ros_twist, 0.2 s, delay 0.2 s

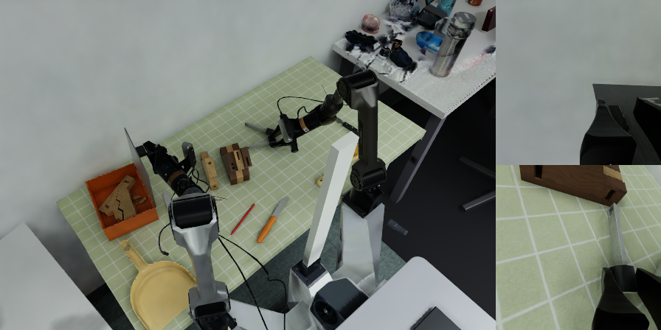R 365 -247 24, 50 57 -65, 87 -37 34, 28. L 450 176 225, 100 1 -1, -1 -1 -100, 35. Camera -321 443 1147, 47 -39 -79, -64 -77 0

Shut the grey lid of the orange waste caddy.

right_twist: {linear: {x: 0.000, y: 0.000, z: 0.000}, angular: {x: 0.00, y: 0.00, z: 0.00}}
right_gripper: {position: 0.016}
left_twist: {linear: {x: 0.002, y: 0.027, z: -0.008}, angular: {x: 0.00, y: 0.00, z: 0.00}}
left_gripper: {position: 0.034}
